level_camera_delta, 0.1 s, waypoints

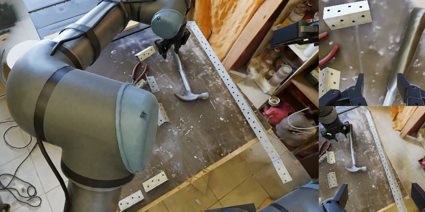R 295 340 319, -6 87 49, 99 1 11, 87. L 82 698 574, -1 100 -1, 86 1 50, 50. Camera 779, 5 90 44, 100 -6 0

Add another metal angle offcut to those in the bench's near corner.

R500500500500500500501 L405501555500470499538
